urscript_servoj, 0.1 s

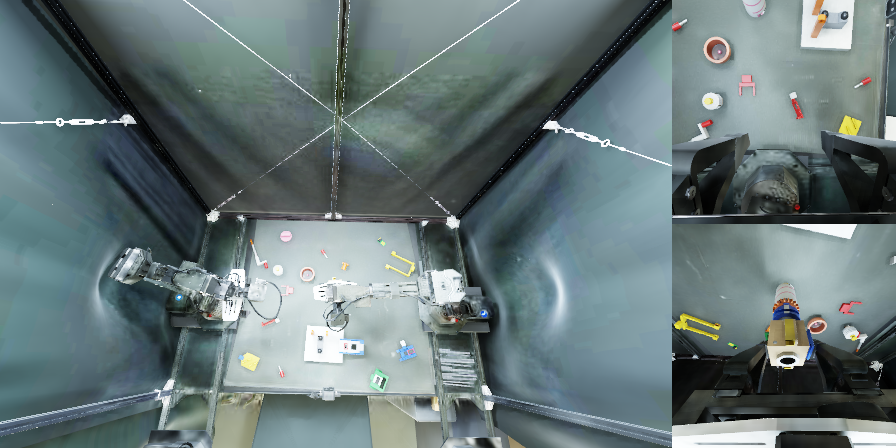R joints 2 19 -14 -15 83 -90, 41 -8 196, 25 3 -97, -9 100 0, 58. L joints -14 -39 23 4 89 -15, -29 276 301, -1 -28 -96, -100 0 1, 63. Camera -196 16 1252, 43 -2 -90, 1 -100 3
servoj([0.0278, 0.3246, -0.2401, -0.2621, 1.4530, -1.5760]) # right
rq_move(24) # right
servoj([-0.2482, -0.6786, 0.4030, 0.0719, 1.5540, -0.2572]) # left
rq_move(2) # left

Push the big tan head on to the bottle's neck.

servoj([0.0293, 0.3288, -0.2267, -0.2652, 1.4385, -1.5620]) # right
rq_move(71) # right
servoj([-0.2387, -0.6580, 0.4120, 0.0752, 1.5523, -0.2563]) # left
rq_move(0) # left
